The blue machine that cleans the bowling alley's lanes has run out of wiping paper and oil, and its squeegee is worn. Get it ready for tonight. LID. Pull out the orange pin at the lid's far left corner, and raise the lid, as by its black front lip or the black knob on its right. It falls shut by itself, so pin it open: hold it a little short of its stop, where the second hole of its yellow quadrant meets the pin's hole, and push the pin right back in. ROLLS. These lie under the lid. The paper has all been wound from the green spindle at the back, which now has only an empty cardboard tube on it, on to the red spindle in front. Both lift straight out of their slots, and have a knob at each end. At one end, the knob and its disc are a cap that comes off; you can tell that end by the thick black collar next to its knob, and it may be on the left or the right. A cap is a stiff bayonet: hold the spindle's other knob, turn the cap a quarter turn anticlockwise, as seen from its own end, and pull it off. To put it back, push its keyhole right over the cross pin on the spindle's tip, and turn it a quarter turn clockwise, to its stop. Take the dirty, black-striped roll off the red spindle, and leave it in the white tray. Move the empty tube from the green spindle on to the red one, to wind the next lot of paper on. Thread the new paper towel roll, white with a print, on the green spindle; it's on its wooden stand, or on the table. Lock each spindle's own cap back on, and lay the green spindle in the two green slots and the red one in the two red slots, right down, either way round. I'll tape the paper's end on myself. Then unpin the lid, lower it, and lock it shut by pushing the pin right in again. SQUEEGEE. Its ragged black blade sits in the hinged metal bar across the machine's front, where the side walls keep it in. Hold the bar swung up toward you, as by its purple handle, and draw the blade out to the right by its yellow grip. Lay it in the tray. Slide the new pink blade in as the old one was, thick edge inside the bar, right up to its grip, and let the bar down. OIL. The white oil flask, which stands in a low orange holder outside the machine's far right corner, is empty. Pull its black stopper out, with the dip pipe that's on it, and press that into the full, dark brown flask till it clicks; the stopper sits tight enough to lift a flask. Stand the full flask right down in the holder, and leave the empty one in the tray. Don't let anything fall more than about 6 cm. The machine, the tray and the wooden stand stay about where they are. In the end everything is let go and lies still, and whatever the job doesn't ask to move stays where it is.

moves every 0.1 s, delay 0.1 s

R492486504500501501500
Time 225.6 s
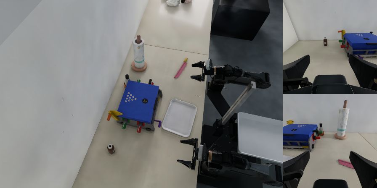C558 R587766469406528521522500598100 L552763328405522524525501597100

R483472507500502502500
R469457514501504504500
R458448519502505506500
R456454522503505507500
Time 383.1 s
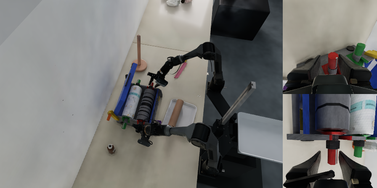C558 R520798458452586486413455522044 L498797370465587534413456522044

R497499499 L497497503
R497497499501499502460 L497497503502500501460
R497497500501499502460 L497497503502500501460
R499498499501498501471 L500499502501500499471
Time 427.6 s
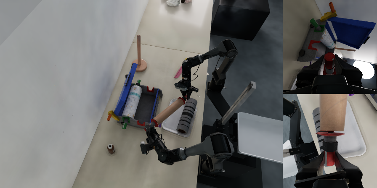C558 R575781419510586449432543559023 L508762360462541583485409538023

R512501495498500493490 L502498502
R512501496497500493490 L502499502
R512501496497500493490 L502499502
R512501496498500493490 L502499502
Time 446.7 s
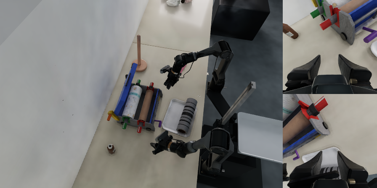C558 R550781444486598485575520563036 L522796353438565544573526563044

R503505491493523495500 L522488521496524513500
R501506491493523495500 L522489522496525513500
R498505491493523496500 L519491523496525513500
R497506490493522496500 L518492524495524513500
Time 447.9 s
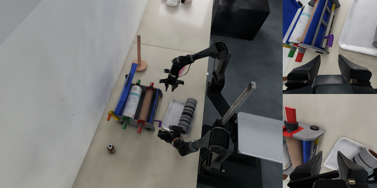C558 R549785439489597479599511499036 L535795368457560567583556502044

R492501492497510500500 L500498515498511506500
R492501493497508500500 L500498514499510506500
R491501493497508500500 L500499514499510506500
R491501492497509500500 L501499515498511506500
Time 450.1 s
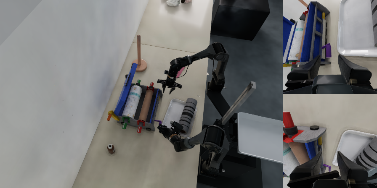C558 R545786436487596476597508477036 L535796376465559573573566482044

L490511519501499500500
L490510517
L492508511
L494505508
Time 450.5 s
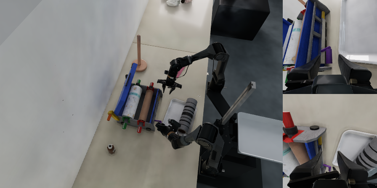C558 R545786436487596476597508477036 L532800382465559573573565482044

L496503506
L497502504
L498501502
hold
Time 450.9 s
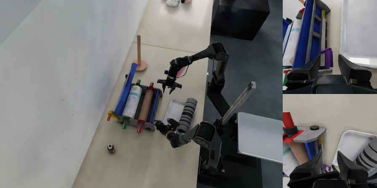C558 R545786436487596476597508477036 L531801383465559573573565482044

L499500501500499500467
L499499501500499500467
L499499501500499500480
L499500500500499500494
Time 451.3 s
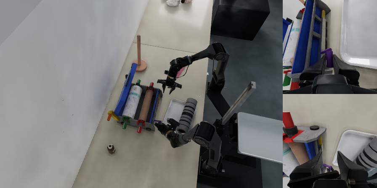C558 R545786436487596476597508477036 L531801383465559573573566482017

L499500500500499500494
L499500500500500500494
L503494498500500500504
L506487497
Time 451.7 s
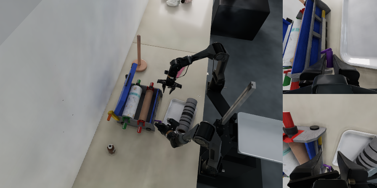C558 R545786436487596476597508477036 L531801383465559573573566482017

L506481497
L505476497
L502475498
L499474498500499500500
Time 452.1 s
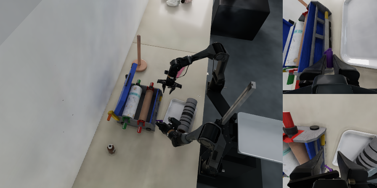C558 R545786436487596476597508477036 L533796383466559573574565482017

L495474499
L492474500
L490475501
L486474502
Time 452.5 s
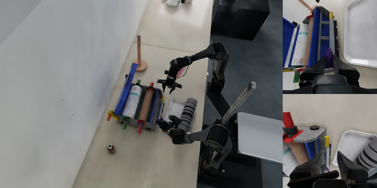C558 R545786436487596476597508477036 L533789383467560572575563482017

L485476502
L484478503500499503500
L482480503501499504500
L481482503501499504500
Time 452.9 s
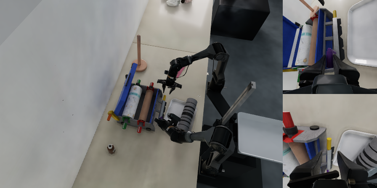C558 R545786436487596476597508477036 L530785383467560572575563482017

L484487502500499503500
L488492502
L493497500
L495499499
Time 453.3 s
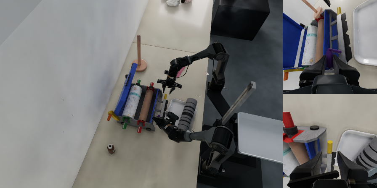C558 R545786436487596476597508477036 L527782384465559573574565482017

L496500498
L496500498
L496500498
L497500499
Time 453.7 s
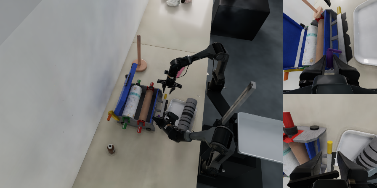C558 R545786436487596476597508477036 L527781384465559573574565482017

L497500499
L497500499
L497500499
L497500499
L497500499
L497500499
R500501500 L497500499
R500502500 L497500499
R498515496 L497500499
R496527493 L497500498
R497530493 L497500499
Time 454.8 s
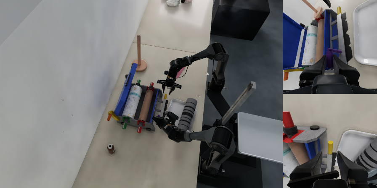C558 R545788435486596476597508477036 L527781384465559573574565482017

R498526494 L497500499
R499518496 L497500499
R500513497 L497500499
R501509499 L497500499
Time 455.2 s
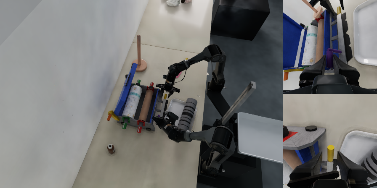C558 R544795433486596476597508476036 L527781384465559573574565482017

R502507499 L497500499
R502505500 L497500499
R503504500 L497500499
R503503500500499499464 L497500499
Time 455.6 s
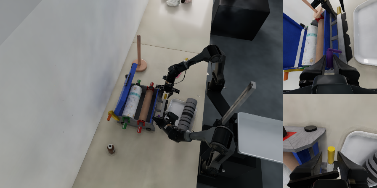C558 R543797433486596476597508476036 L527781384465559573574565482017

R503503500500499499464 L497500499
R503503500500499499479 L497500499
R501502501500500500485 L497500499
R501502501500500500485 L497500499
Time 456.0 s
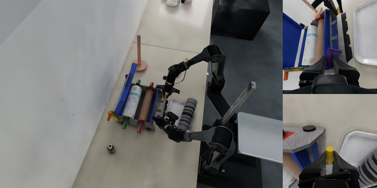C558 R544797433487596476597508477016 L527781384466559573574565482017

R501502501500500499485 L497500498
R504501511 L497499499
R506501521 L497500499
R510501533 L497500499
R513501543 L497499499
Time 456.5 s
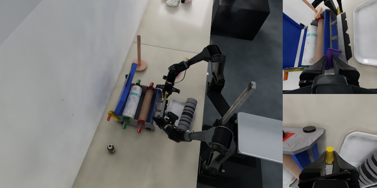C558 R544797436486596474597508477016 L527782384466559573574565482017

R515501548 L497499499
R515501549 L497499499
R512500538 L496499499
R512499539 L497499499
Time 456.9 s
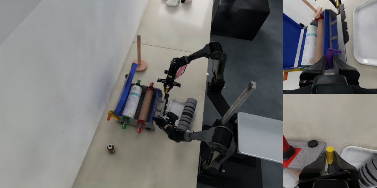C558 R547798448486596474597508477016 L527782384466560573574565482017

R513499542 L497499499
R512499538 L497499499
R513499539 L497499499
R514499542502500498490 L498499499
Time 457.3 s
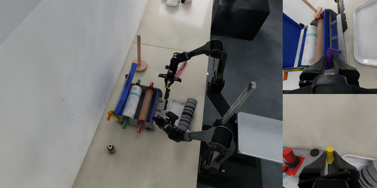C558 R550798459486595474597508477016 L527782384466560573574565482017

R512499538 L498499499
R512498538
R511498535
R511498532
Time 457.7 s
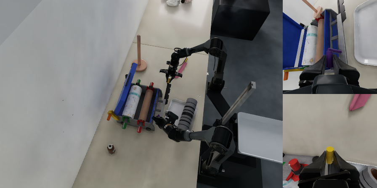C558 R553798470486596475597508476016 L526781385465559573574565482017

R508498524
R506497520
R505496518
R505496517
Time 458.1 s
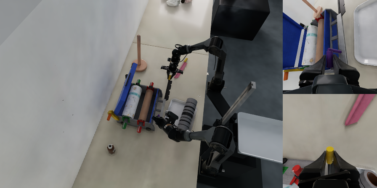C558 R555799477486596475597507476016 L526781385465559573574565482017

R504496515
R503495513
R502495512
R502495512
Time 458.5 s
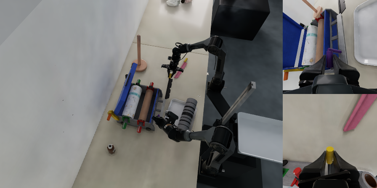C558 R556799481487596475597507477016 L526781385465559573574565482017

R502495512
R502495509
R501495507
R501495505
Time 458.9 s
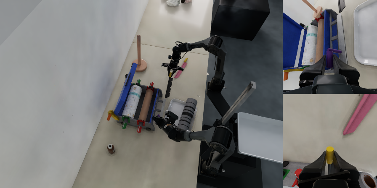C558 R557799483487596475597507477016 L526781385465559573574565482017

R501495504
R501495503
R500495503
R500496503
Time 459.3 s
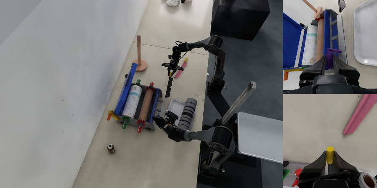C558 R557798484487596475597507477016 L526781385465559573574565482017

R500497502
hold
hold
hold
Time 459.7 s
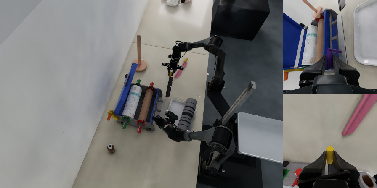C558 R557798484488596475597506478016 L526781385465559573574565482017

hold
R512501495
R524503490501501501490
R531505479500501500490
R530506471500501499490
R524506468500501499490
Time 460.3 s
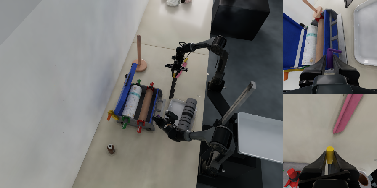C558 R565798480489596475597505477016 L526781385465559573574565482017

R512504462499503498490
R503504458498504496490
R497503457498505496490
R496503456497505495490
